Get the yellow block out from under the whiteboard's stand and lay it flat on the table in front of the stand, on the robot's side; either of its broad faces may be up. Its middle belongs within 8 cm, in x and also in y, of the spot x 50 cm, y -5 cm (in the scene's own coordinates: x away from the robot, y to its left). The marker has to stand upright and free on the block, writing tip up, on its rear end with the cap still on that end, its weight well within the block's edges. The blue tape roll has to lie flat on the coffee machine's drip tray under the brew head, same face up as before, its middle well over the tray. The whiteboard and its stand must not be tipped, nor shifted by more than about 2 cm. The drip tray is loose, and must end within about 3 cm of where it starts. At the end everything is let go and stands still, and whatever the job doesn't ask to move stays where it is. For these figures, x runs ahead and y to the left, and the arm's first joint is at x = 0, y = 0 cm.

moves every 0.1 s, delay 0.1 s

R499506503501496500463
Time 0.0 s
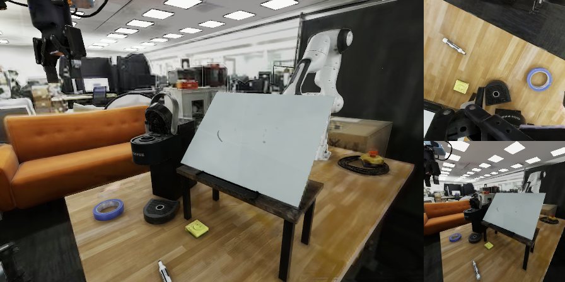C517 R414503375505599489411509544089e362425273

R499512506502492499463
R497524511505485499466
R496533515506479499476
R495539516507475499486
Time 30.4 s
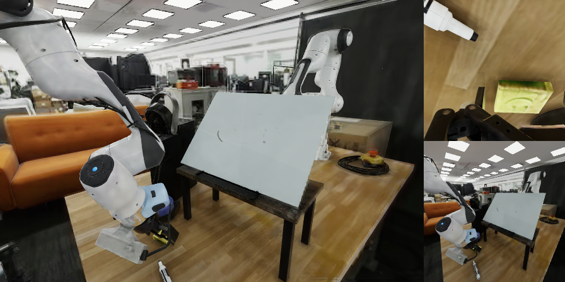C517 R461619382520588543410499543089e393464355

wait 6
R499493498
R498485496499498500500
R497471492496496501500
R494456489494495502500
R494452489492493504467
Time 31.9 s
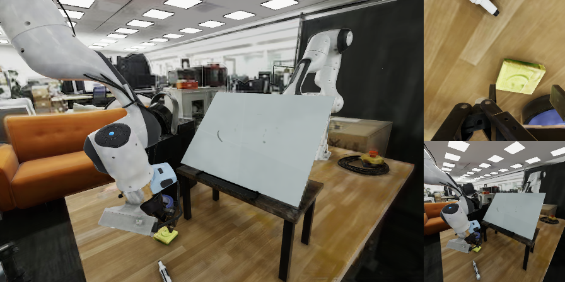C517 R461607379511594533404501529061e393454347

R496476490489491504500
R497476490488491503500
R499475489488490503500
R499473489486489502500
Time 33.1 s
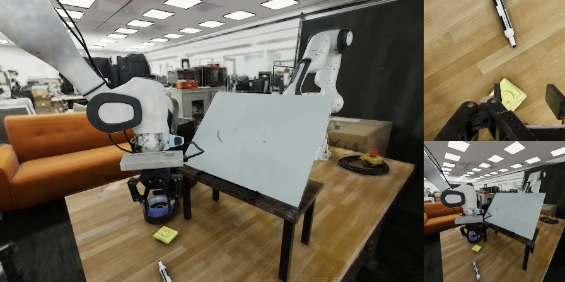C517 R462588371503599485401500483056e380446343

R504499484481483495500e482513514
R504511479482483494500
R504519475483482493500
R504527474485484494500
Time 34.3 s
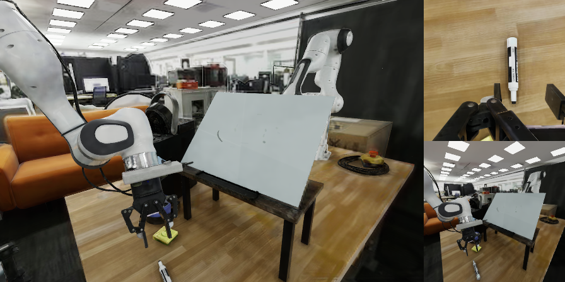C517 R465599355525587457413500451056e371461355

R502513497502498502500
R502513497502499502500
R502512498503499502500
R501510500503499502500e514498499
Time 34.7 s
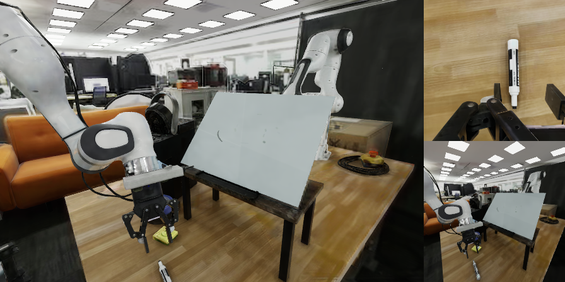C517 R466602354526586456414500450056e372462356

R500507501503499502500
R499505502503499502500
R499504502502499502500
R498504502502499502500
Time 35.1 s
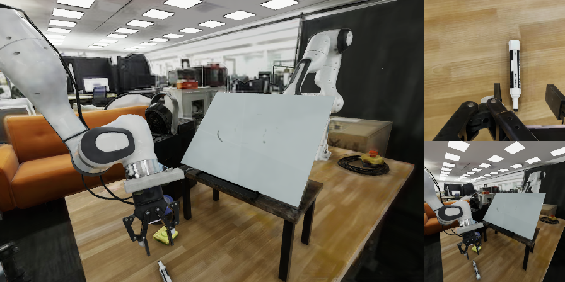C517 R466603353526586457414501450056e373463357

R498504502502499502500
R498503502502499502500
R499503502502499502500
R499503502502499502500
R499503502502499502500
R499503502502499502500
R499503502502499502500
R499503502502499502500
R499501502
R498499502
R497498503
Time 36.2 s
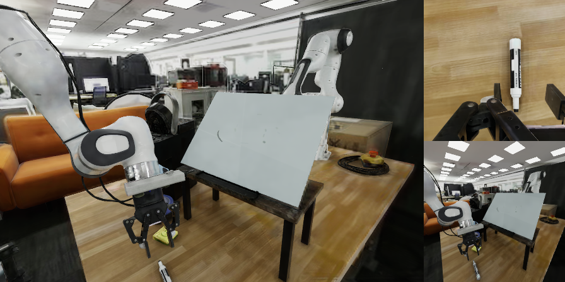C517 R467604353526587457414500449056e374463357

R497498503
R497498503
R497498503
R497498503
R497498503
R497498503
R498499501
hold
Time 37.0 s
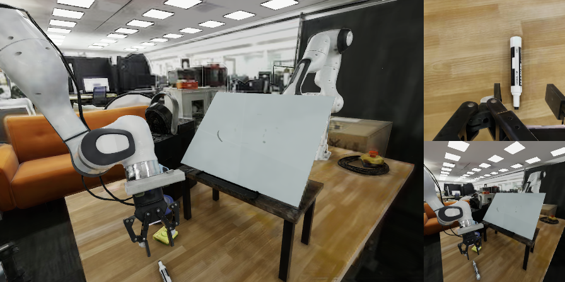C517 R466604354525587458414500449056e374462356

R499500498
R499500498
R498500498
R498500498
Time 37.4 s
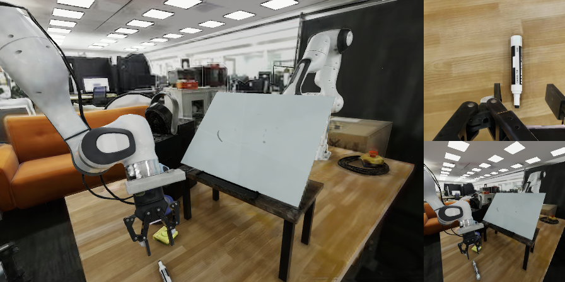C517 R466604354525588459414500449056e375462356

R498500498
R501510493
R504520488
R505519489
R509522487
R510522488
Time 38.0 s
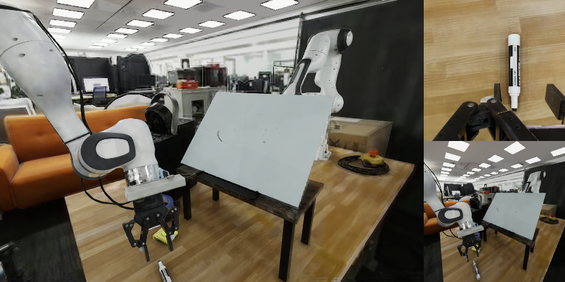C517 R466607353523588459414499449056e378462356

R510523489
R510522491
R509517494
R509515496
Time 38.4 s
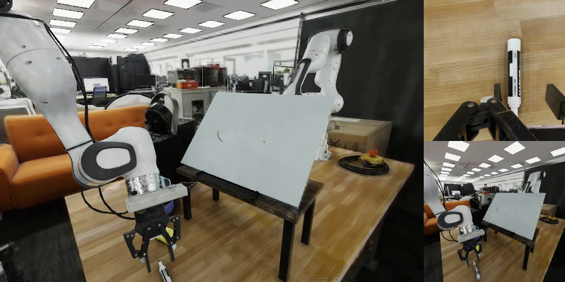C517 R467611350523588459414499449056e381465357

R508515497
R508515497
R509516497
R509516496
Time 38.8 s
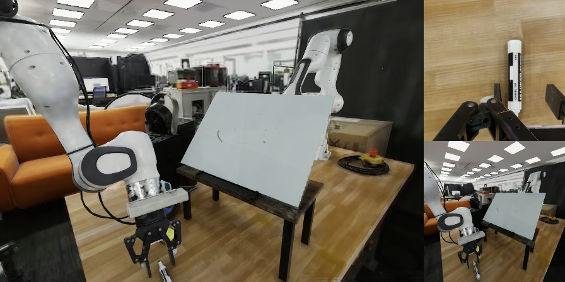C517 R468614348524588459414499448056e383467358

R509515497
R508513497
R508511499
R507509500
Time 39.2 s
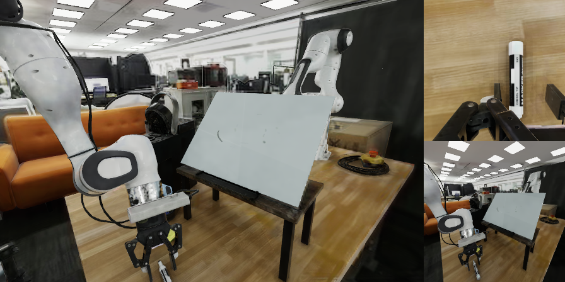C517 R468616347524588459414499448056e384468359

R506508500
R506508500
R506508499
R506508499
R506508499
R506508499
R506507499
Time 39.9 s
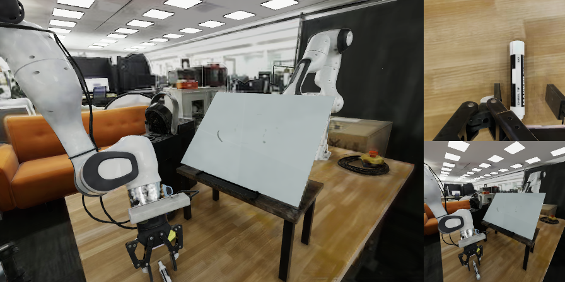C517 R469617347524588459414499449056e384469359

R504505500
R503503500
hold
R500498501
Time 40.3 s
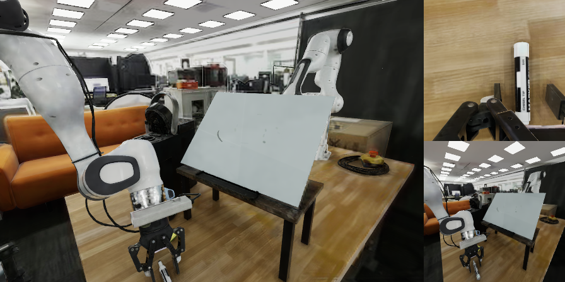C517 R470619347524588458414500449056e384472361

R499497501
R498497501
R498497501
R498497501
R498497501
R498497501
R498497501
R498497501
R498497501
R498497501
R498497500
R499498499
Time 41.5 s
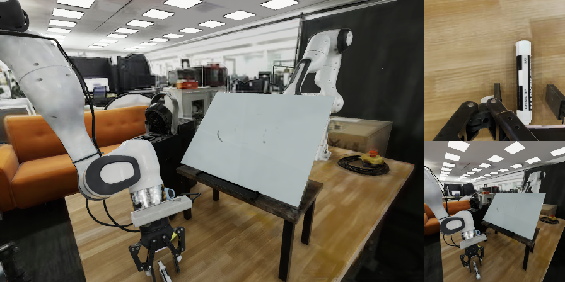C517 R470619348525588459414500449056e384472361

R499498497
R499499496
R499499496
R499499496499501500460
R499499496499501500460
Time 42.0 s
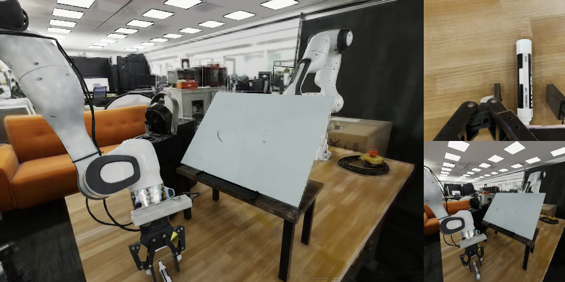C517 R470619348525588459414500449055e384472361

R499499496499501500460
R499499496499501500460
R499499496499501500467
R499499496499501500478
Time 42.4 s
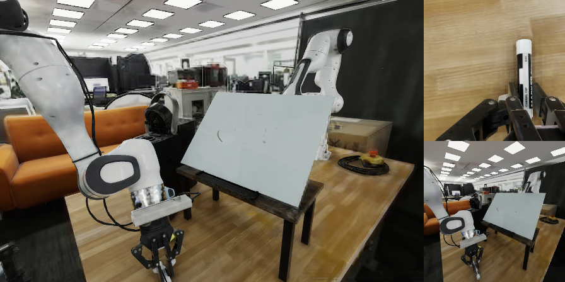C517 R470618348525588459414500449020e384472361

R499499497499501501483
R498499497499501501483
R499499498500501500483
hold
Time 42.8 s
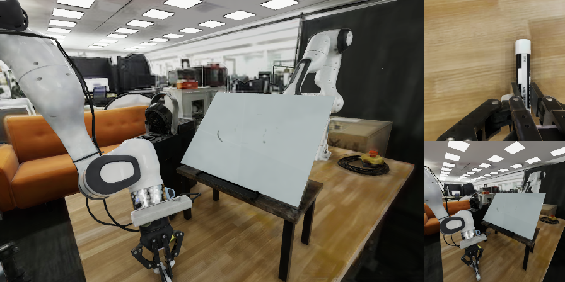C517 R470618347524588458414500449017e384471360

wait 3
R499492501502500502490
R499484501505500503490
R498472503511500507490
R496463505517499510490
R495464508522500513490
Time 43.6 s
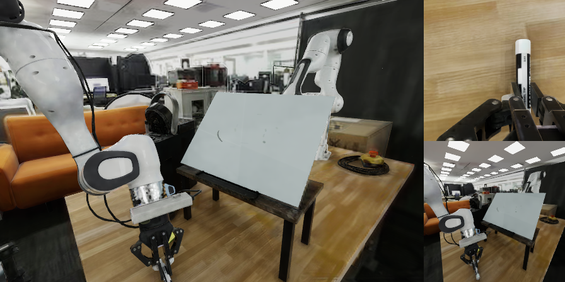C517 R470615347522589461414500450017e386467357

R492467511526500515490
R491474515527500516490
R491478518528499515490
R492481519527499514490
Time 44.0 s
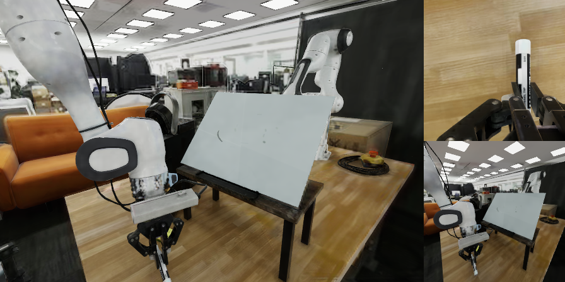C517 R467607349508598481413498451017e399451343

R493484519527499512490
R494486518526499511490
R494487517525499511490
R493488518524499512490
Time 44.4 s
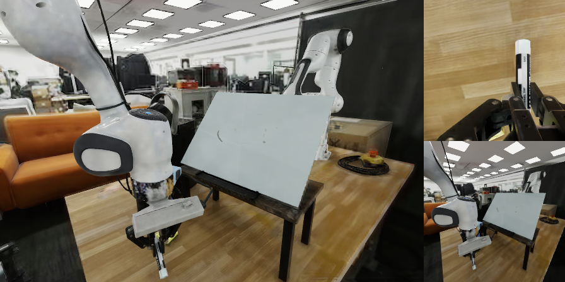C517 R464604354494599508412499452017e411444326

R494488520524499513490e528497458
R496488524525499513490e528501463
R500489526525499513490
R502490528526499512490
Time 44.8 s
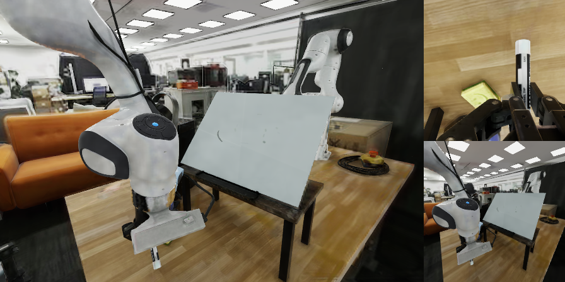C517 R460600359481593531412498452017e418442315

R504491530526499512490
R505494535525499512490
R506496538525499513490
R508498542525499513490
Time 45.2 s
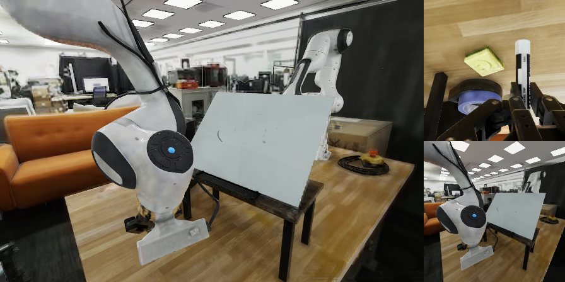C517 R459596365471581550413499451017e423442308

R510500542524499513490
R511503533518499509490e538534485
R512507529516500508490e537536485
R510508527515500507490
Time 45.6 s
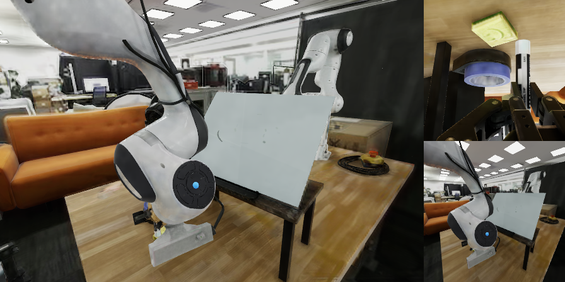C517 R459593376461563567413499450017e431449305

R509507524514499507490
R509508521512499506490
R509508517510500505490
R509510512507500503490e522526486
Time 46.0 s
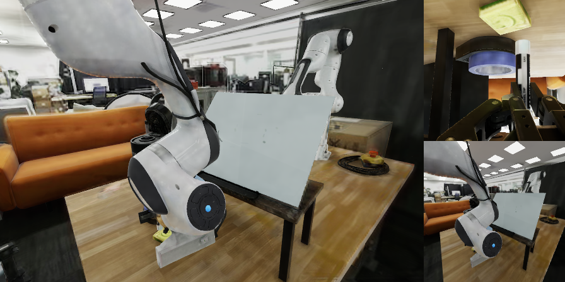C517 R459593382456553573414499449017e437455303

R508512508505500502490e520524485
R508513505504500501490
R508516501
R507517501
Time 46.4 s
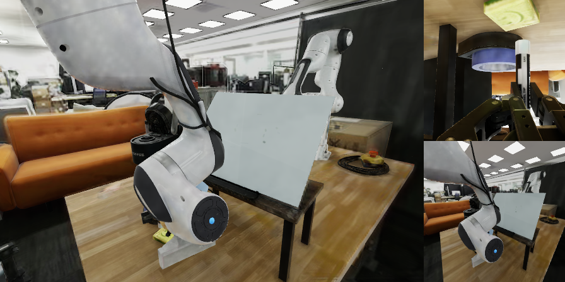C517 R460594384456548576413499450017e441459301

R506515501
R506512501e511515490
R506510501e510513490
R506509500
